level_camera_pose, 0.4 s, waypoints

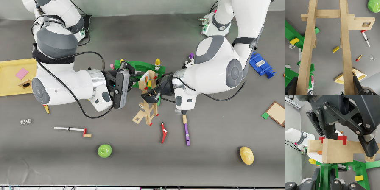R -46 614 282, 65 65 40, -20 65 -73, 16. L -3 659 246, -61 77 17, -54 -25 -81, 77. Camera 1061, -4 95 32, 100 4 0
R488653320565565540480565427016 L499665311439577517446475419077

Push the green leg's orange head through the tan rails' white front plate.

R486652321557582508463534413000 L496662313436575517447473420037
